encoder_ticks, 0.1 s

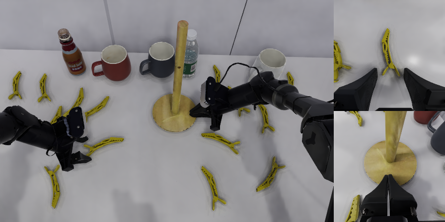R joints 8 124 -82 59 53 -118, 416 -82 23, 7 72 -69, 100 -7 3, 0. L joints 1 96 -44 -42 40 105, 292 221 19, 15 -44 -89, -95 -31 -1, 55. Camera 1 4 695, 53 0 -85, 2 -100 2
2135,3464,1120,2725,2654,708,0,2065,3142,1553,1571,2501,3242,55

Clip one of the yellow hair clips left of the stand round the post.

2134,3477,1133,2712,2640,705,0,2065,3142,1553,1569,2501,3246,16
